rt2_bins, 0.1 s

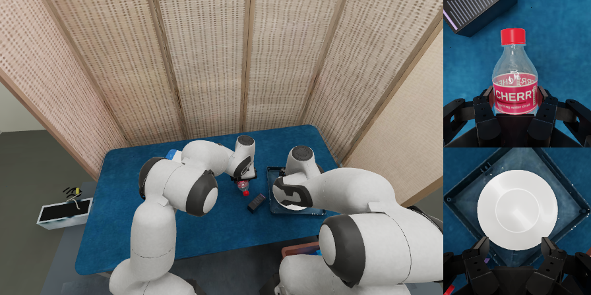R 400 -300 162, 14 -15 -98, -73 -68 0, 72. L 499 -79 64, -1 1 -100, -12 99 1, 56. Camera -86 32 1099, 62 -1 -79, -6 -100 -3

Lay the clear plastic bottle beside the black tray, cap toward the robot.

0 128 128 128 128 128 128 41 132 127 122 128 126 127 129
